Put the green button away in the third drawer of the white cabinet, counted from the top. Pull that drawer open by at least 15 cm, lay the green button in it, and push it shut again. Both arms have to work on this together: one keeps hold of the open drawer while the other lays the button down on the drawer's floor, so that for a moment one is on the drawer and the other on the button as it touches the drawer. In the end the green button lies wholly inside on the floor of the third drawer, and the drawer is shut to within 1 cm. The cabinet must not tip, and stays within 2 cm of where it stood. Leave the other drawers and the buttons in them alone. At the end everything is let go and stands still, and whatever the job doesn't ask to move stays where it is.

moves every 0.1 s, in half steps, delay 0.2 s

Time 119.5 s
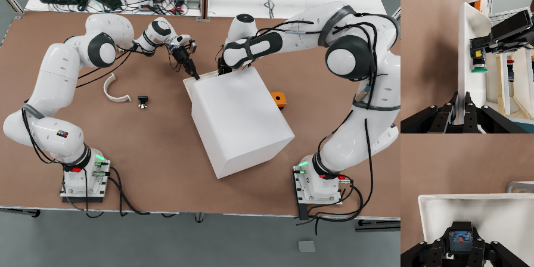C566 R533744435484598493536499407040e611613366 L503746437557532424515405472015e403664405

R501514502
R501514502
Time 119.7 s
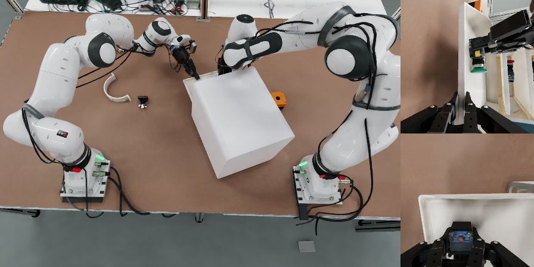C566 R533744435484598493536499407040e611613367 L503746437557532424515405472015e403664405

R500514500
R501512497
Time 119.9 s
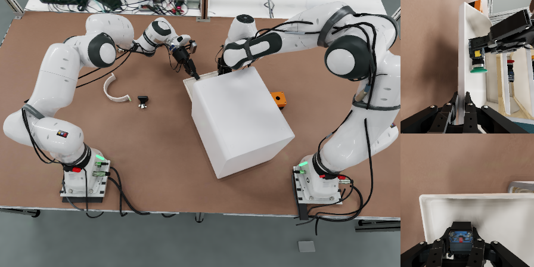C566 R532745435483598494536500407040e611613367 L503746437557532424515405472015e403664405

R501510497
R501510497
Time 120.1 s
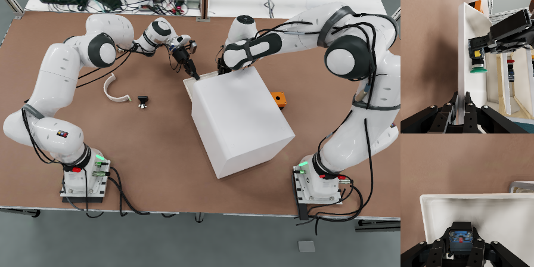C566 R532745435483598494536501407040e611613367 L503746437557532424515405472015e403664405

R503510497
R503510497
R503510497
R503510497
R503510497
R503510497
R503510497
R503510497500500500524
R503510497500500500524
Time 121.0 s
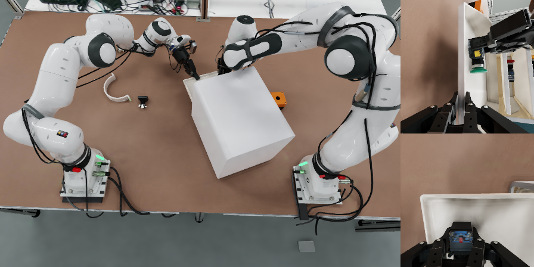C566 R532745435483598495536501407040e611613367 L503746437557532424515405472015e403664405

R503510497500500500524
R501508497500500500516
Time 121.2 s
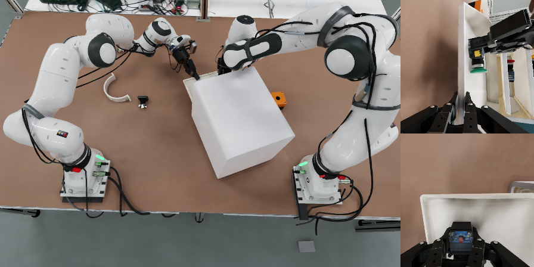C566 R532745435483598495536501407047e611613367 L503746437557532424515405472015e403664405

hold
R499492503
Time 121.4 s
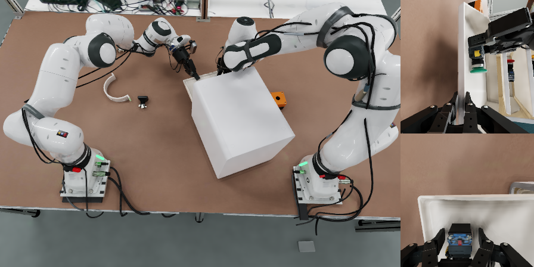C566 R533747435483598494536501407063e611614367 L503746437557532424515405472015e403664405

R499488503
R499488503
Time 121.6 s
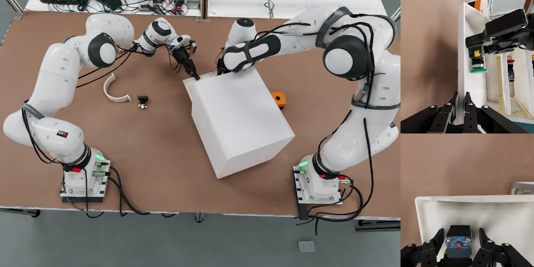C566 R533748435483598494536501407063e610614367 L503746437557532424515405472015e403664405

R499488503
R500490500
R502492499
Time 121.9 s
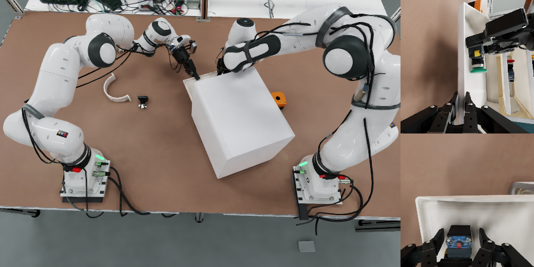C566 R532747435483598495536501407063e610614367 L503746437557532424515405472015e403664405

R503494497
R503496497
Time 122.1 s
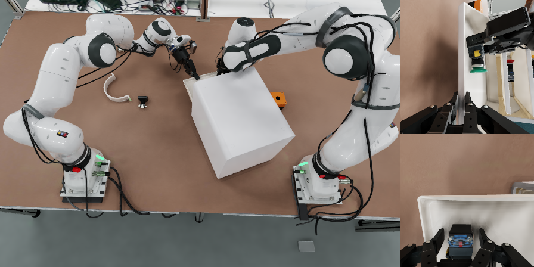C566 R532747435483598495536502407063e611614367 L503746437557532424515405472015e403664405

R505498496
R505484496
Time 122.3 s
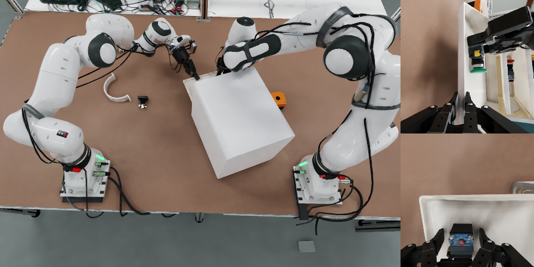C566 R532746435483598495536502407063e611614367 L503746437557531424515405472015e403664405

R506470498
R509436501
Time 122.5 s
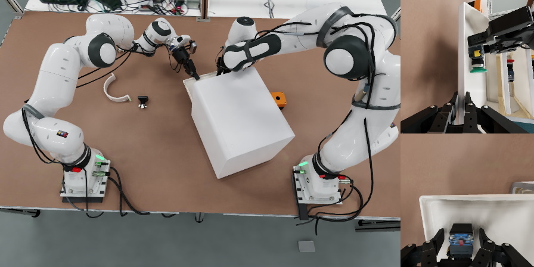C566 R532746435483598495536501407063e611613367 L503746437557531424515405472015e403664405

R512406502
R534380514 L506498493
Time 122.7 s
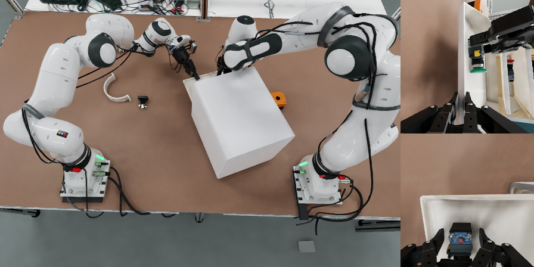C566 R533743435484599495536501407063e612612365 L503746437557531424515405472015e403664405

R554366527 L510498483
R587382544 L518496460
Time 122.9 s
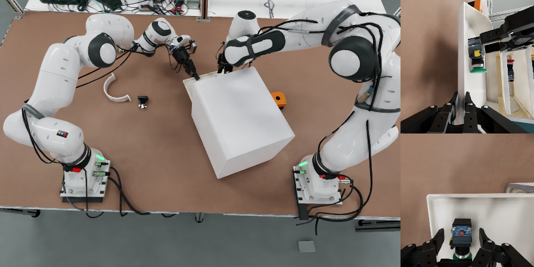C566 R534735436485599495536501407063e614609362 L503746437557531424515405472015e403664405

R610402558 L528494437
R614428561496500506500 L536494414
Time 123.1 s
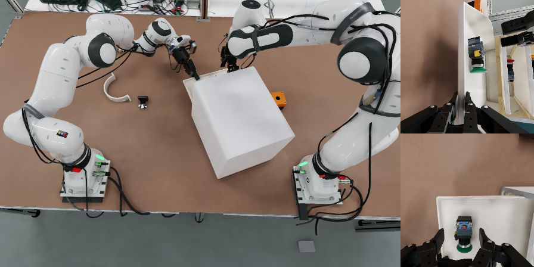C566 R540724439486599496536502407063e617606358 L503746436557531424515405472015e403663405

R607446560495500509500 L541492401
R583460550495500509500 L544492396
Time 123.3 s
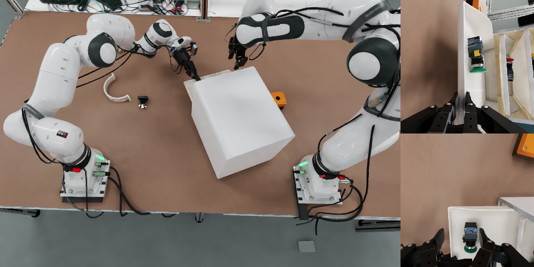C566 R550717444487599497536502407063e621604355 L505746431556530423514405474015e404661404

R565468543495500509500 L545492393505496502490
R538476530497500508500 L545492393505496502490
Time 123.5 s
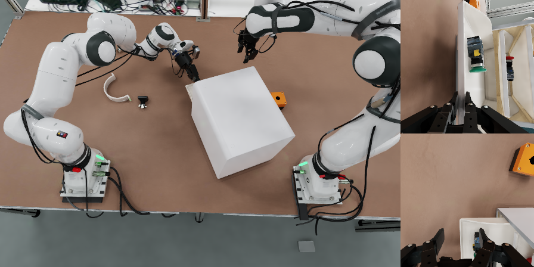C566 R560714449486599496536501407063e624603354 L508745424556529422514404474015e405657403

R522482521497500508500 L545492393507494501490
R505490511497500508500 L543492398507494501490
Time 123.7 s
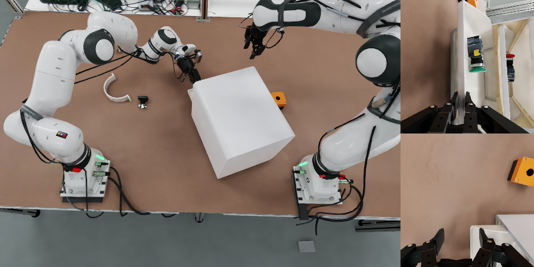C566 R565711452487599496536501407063e625602354 L511745417555529422514404474015e406653401

R495494504497500508500 L541494401507494501490
R490496502497500508500 L536494414507494501490
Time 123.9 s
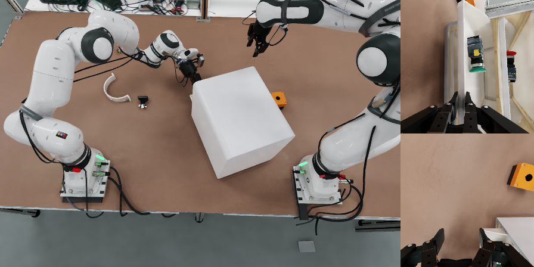C566 R567710453487599496536501407063e625602354 L514744410555529422514404474015e406649400

R487498501497500508500 L532494424507494501490
R487498501497500508500 L526496442507494501490
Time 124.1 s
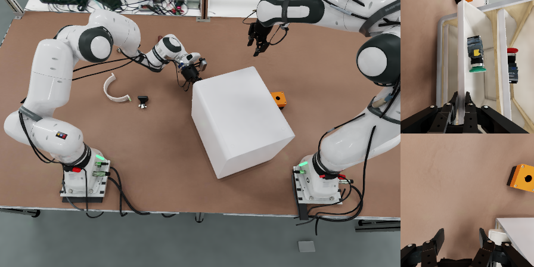C566 R567710453487599496536501407063e626602354 L516744403555529422514404474015e407646398

R487498501497500508500 L520496455507494501490
R490498502497500508500 L515498472505494502490
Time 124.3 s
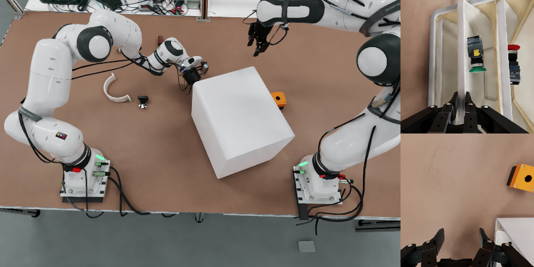C566 R567710453486599496536501407063e626602354 L518743399556529422513404474015e408645397

R494500502 L510498483505494502490
R497502503 L508500488505494502490
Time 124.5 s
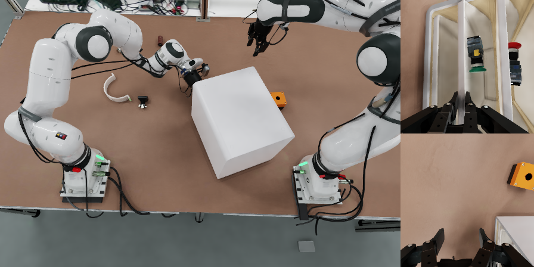C566 R566710453484599495536501407063e626602354 L519743397556529422513404474015e408644396

R496504502 L507500491505494502490
R494504502 L507500491505494502490
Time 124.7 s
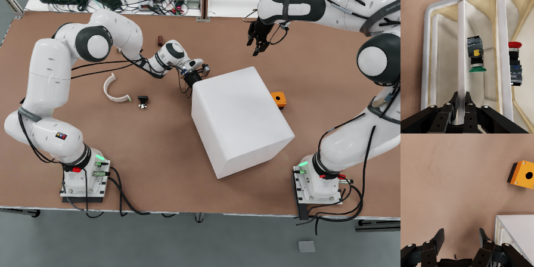C566 R566710453483598495536501407063e626602354 L519743396556529422513404474015e408644396

R496504502 L507500491505496502490
R496504502 L507500491507496501490
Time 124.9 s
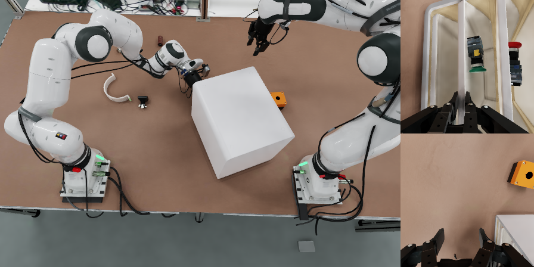C566 R566710453483598494536501407063e626602354 L519743396556529422514404474015e408643396

R499504503 L505500496505496502490
R499504503
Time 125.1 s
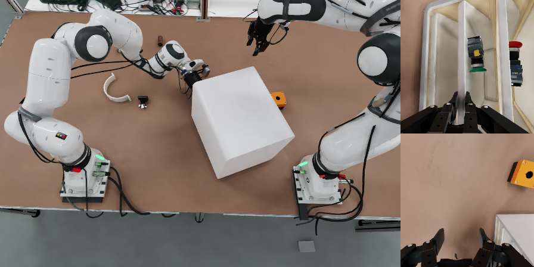C566 R566710453483598494536501407063e626602354 L519743395556530423514405474015e408642396

R500504504
R499502503
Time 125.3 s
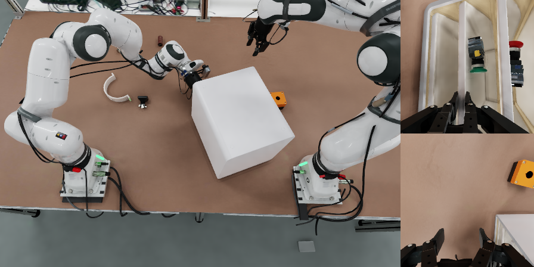C566 R566710453483598494536501407063e626602354 L519743395557531424516405472015e408641395

hold
hold
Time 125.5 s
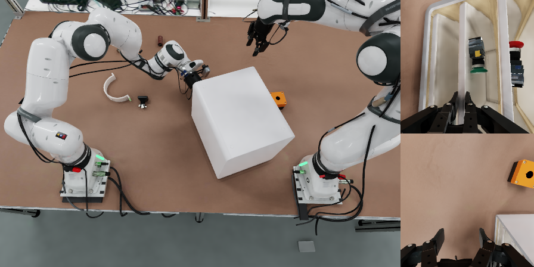C566 R566710453483598494536501407063e626602355 L519743395557532424516405472015e407641395

hold
hold
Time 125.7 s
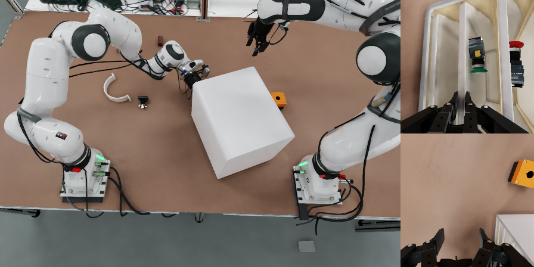C566 R566710453483598494536501407063e626602355 L519743395557532424516405472015e407641395

L503500501499502498520
L503500501499502498520
L503500501499502498520
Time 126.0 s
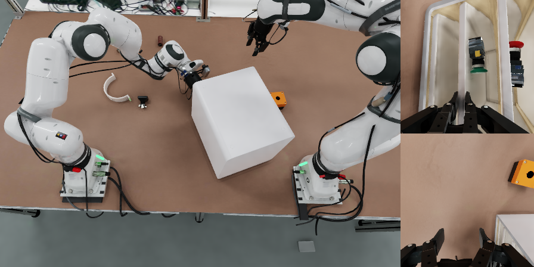C566 R566710453483598494536501407063e626602355 L519743395557532424516405472015e407641395

L501500502499500498513
L498502505
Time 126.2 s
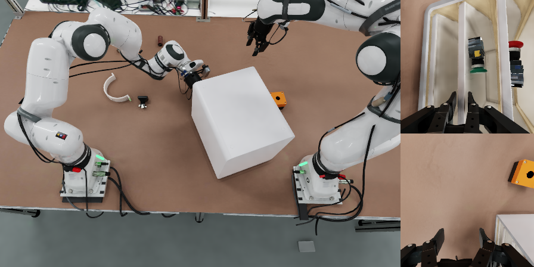C566 R566710453483598494536501407063e626602355 L520743394557532424515405472035e408641395

L497504508
L498504505
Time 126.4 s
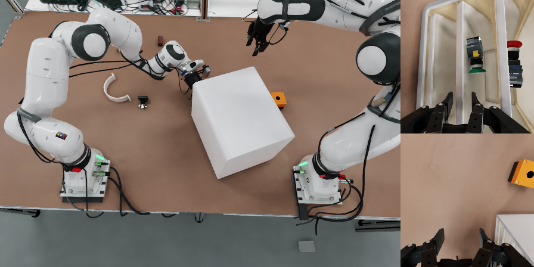C566 R566710453483598494536501407063e626602355 L520743394557532424515405472036e407641395

L500504504
hold
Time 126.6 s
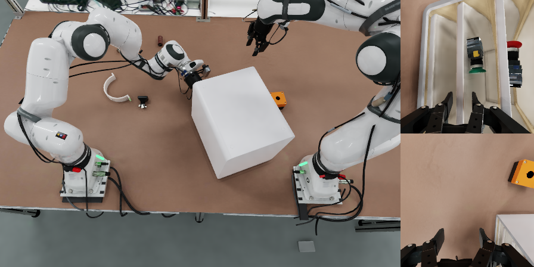C566 R566710453483598494536501407063e626602355 L520743395557532424515405472036e407641395

hold
hold
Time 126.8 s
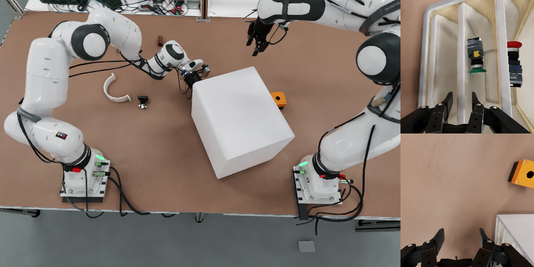C566 R566710453483598494536501407063e626602355 L520743395558531424515405472036e407641395

hold
hold
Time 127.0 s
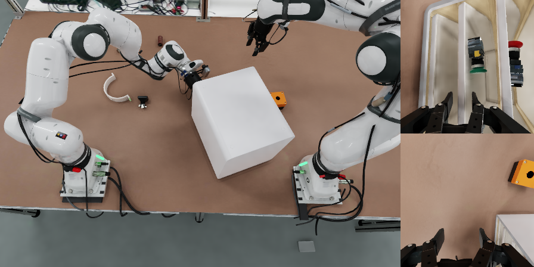C566 R566710453483598494536501407063e626602355 L520743395557531424515405472036e407641395

L495494513
L486488523
L468480543
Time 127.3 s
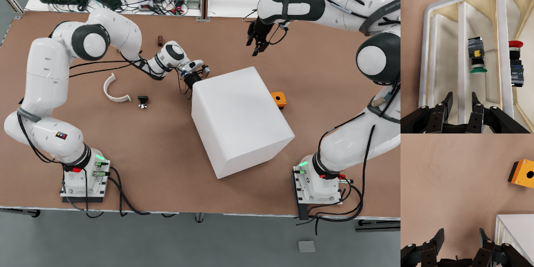C566 R566710453483598494536501407063e626602355 L520743395558531424515405472036e407641395

L453472560
L447468565
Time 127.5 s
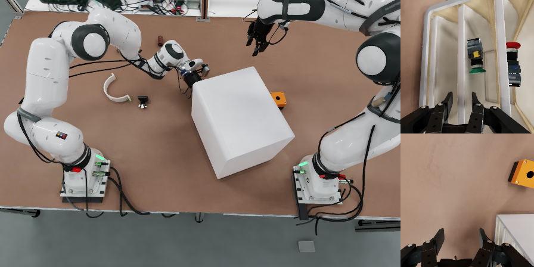C566 R566710453483598494536501407063e626602355 L519742397558530424514405473036e406641396

L443468562504504505500
L451476544505506507500
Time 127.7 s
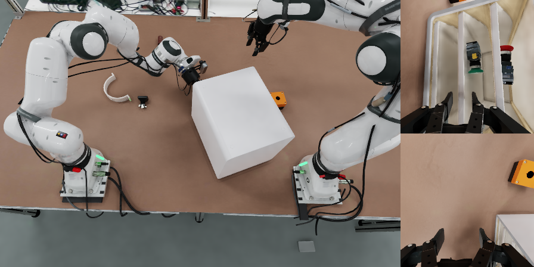C566 R566710453483598494536501407063e626602355 L516739403560528425513404474036e404641397

L462482529506506508500
L474490511504506509500
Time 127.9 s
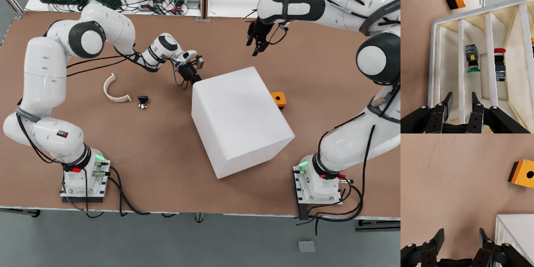C566 R566710453483598494536501407063e626602355 L512737408560527425511404474036e402641398

L483496501505504511500
L485500495505504511500
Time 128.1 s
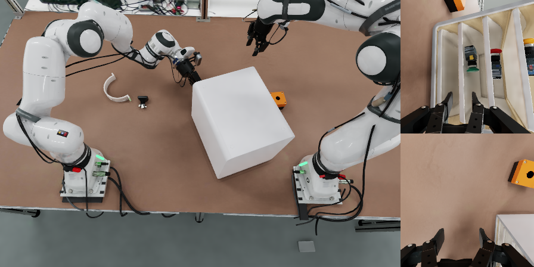C566 R566710453483598494536501407063e626602355 L511736410560527425511404474036e401641398

L485500495505504511500
L485500495505504511500
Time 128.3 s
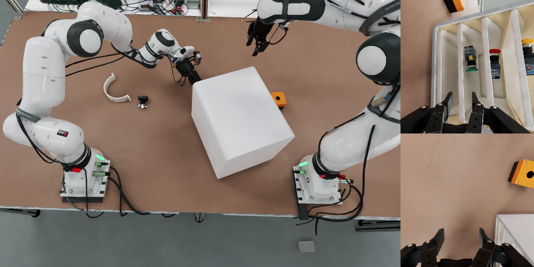C566 R566710453483598494536501407063e626602355 L511736410560527425511404474036e401641398

L485500495505504511500
L487500495502504510500
L491500495501502508500
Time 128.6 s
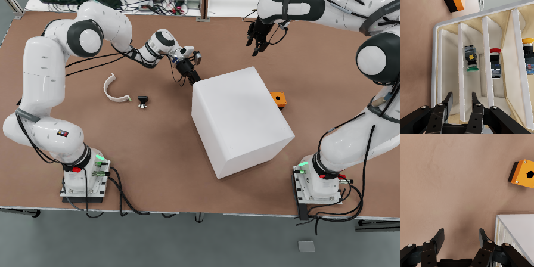C566 R566710453483598494536501407063e626602355 L510736410559529425512404473036e401641398

L495502493
L497504493
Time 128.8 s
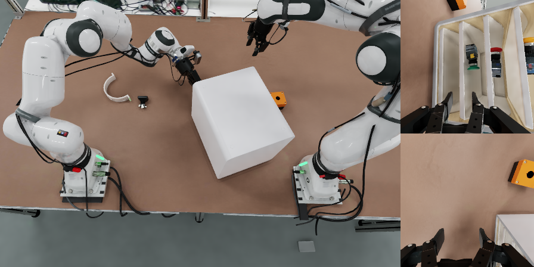C566 R566710453483598494536501407063e626602355 L509735410558530424514405472036e401640397

L497504493
L498504494
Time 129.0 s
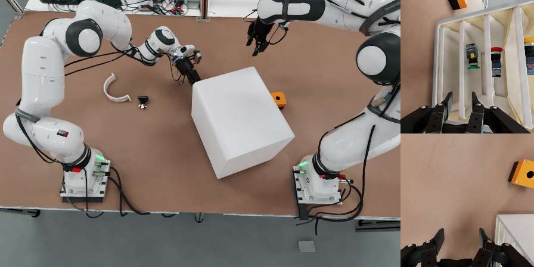C566 R566710453483598494536501407063e626602355 L509735410557531424515405472036e401640397

hold
hold
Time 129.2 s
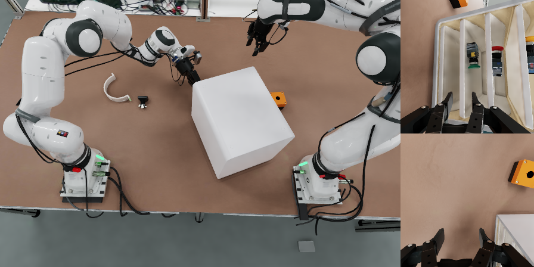C566 R566710453483598494536501407063e626602355 L509736409557531424515405472036e401639397

hold
hold
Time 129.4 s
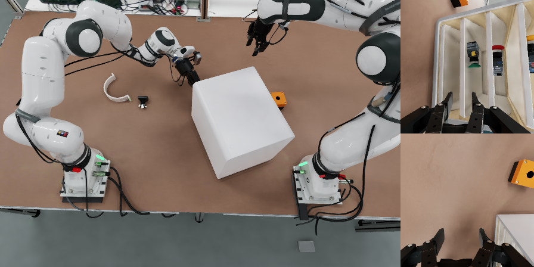C566 R566710453483598494536501407063e626602355 L509736409557531424515405472036e401639397

hold
hold
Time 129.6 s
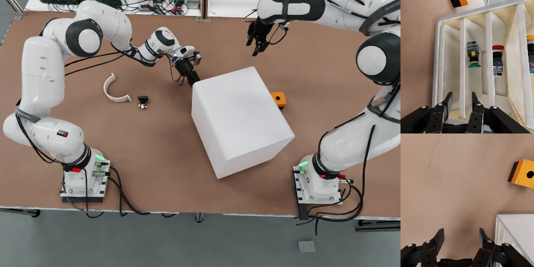C566 R566710453483598494536501407063e626602355 L509736409557531424515405472036e401639397

hold
hold
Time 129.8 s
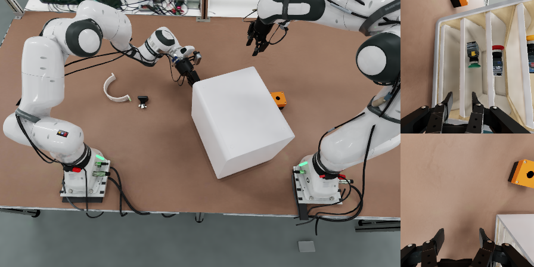C566 R566710453483598494536501407063e626602355 L509736409557531424515405472036e401639397

hold
hold
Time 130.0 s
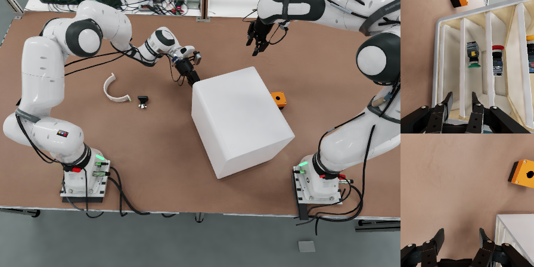C566 R566710453483598494536501407063e626602355 L509736409557531424515405472036e401639397

hold
hold
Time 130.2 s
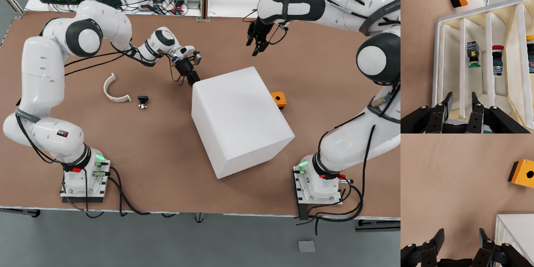C566 R566710453483598494536501407063e626602355 L509736409557531424515405472036e401639397

hold
hold
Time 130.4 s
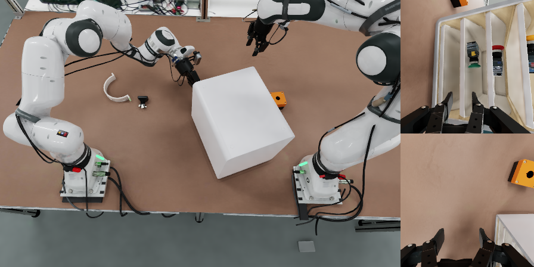C566 R566710453483598494536501407063e626602355 L509736409557531424515405472036e401639397

done
